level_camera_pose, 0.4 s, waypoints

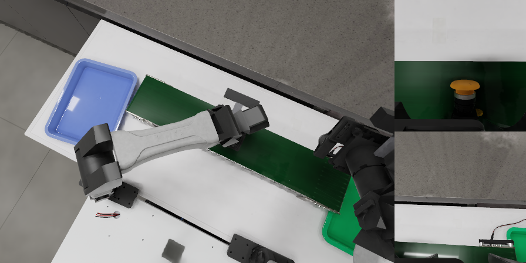R 312 492 76, 29 66 70, 92 1 -39, 73. L 69 674 130, 15 94 30, 90 0 -43, 57. Camera 755, -2 97 22, 100 2 0
R578623269529566570592501461073 L517669283515594530590500457057

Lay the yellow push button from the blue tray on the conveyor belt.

L515659279514594530590500457074
